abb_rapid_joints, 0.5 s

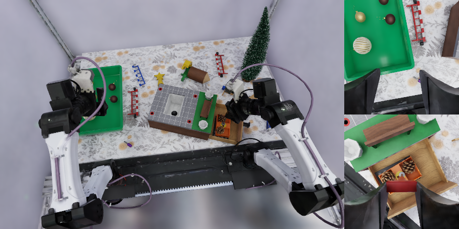R joints 9 43 48 -56 -23 -26, 180 -222 175, 52 47 -71, 69 -73 2, 42. L joints 6 51 65 -57 13 11, 233 303 250, 73 -14 -66, -18 -98 1, 63. Camera -167 44 881, 46 -3 -89, -11 -99 -2
T_ROB_R: MoveAbsJ [9.2,42.7,47.7,-55.6,-22.7,-26.0], vmax, fine, tool0;
T_ROB_R: g_MoveTo 41.9;
T_ROB_L: MoveAbsJ [5.9,51.3,65.2,-57.2,13.0,10.7], vmax, fine, tool0;
T_ROB_L: g_MoveTo 63.4;

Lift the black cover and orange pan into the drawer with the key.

T_ROB_R: MoveAbsJ [-2.6,61.9,58.0,-75.6,-43.4,-70.0], vmax, fine, tool0;
T_ROB_R: g_MoveTo 0.0;
T_ROB_L: g_MoveTo 64.1;
